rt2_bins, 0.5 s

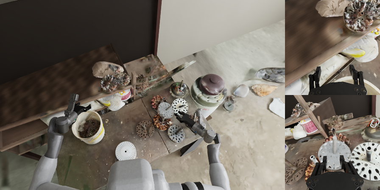R 491 -314 141, 77 62 -18, 55 -77 -33, 33. L 570 329 241, 77 -23 -60, -27 -96 2, 72. Camera 19 -29 1276, 50 -3 -87, -9 -100 -1

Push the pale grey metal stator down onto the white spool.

0 129 129 113 122 133 142 135 128 128 128 128 128 128 0
